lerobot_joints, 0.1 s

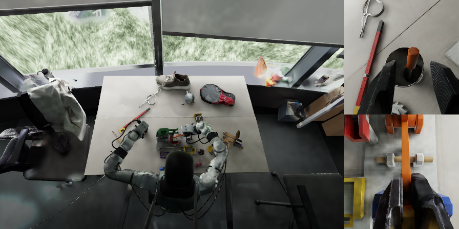R joints -88 -41 93 37 51 1 60, 327 -40 62, -8 60 -80, 99 13 0, 9. L joints -31 88 -24 -14 -62 34 -10, 335 221 120, 71 -26 -65, -55 -79 -28, 36. Camera -92 37 1154, 46 1 -89, 7 -100 2
{"right_j1.pos": -88.2, "right_j2.pos": -41.3, "right_j3.pos": 92.9, "right_j4.pos": 36.7, "right_j5.pos": 51.3, "right_j6.pos": 1.0, "right_j7.pos": 59.7, "right_grip.pos": 11, "left_j1.pos": -30.7, "left_j2.pos": 87.7, "left_j3.pos": -23.7, "left_j4.pos": -14.2, "left_j5.pos": -62.2, "left_j6.pos": 33.7, "left_j7.pos": -10.3, "left_grip.pos": 44}

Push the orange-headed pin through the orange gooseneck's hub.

{"right_j1.pos": -88.2, "right_j2.pos": -41.3, "right_j3.pos": 92.9, "right_j4.pos": 36.7, "right_j5.pos": 51.3, "right_j6.pos": 1.0, "right_j7.pos": 59.7, "right_grip.pos": 0, "left_j1.pos": -34.8, "left_j2.pos": 83.4, "left_j3.pos": -26.7, "left_j4.pos": -10.9, "left_j5.pos": -58.2, "left_j6.pos": 35.0, "left_j7.pos": -12.6, "left_grip.pos": 45}
